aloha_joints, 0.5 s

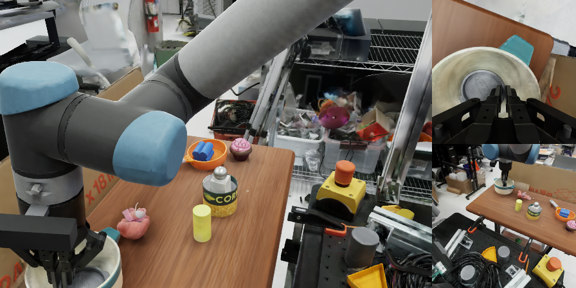R joints -176 -57 98 -138 -88 -109, 640 192 35, 11 4 -99, 91 39 12, 6. Camera 305 454 461, 31 -81 -50, -93 -36 0
[-3.066, -0.998, 1.716, -2.405, -1.533, -1.898, 0.07]

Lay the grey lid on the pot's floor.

[-3.067, -1.000, 1.714, -2.398, -1.534, -1.899, 0.00]
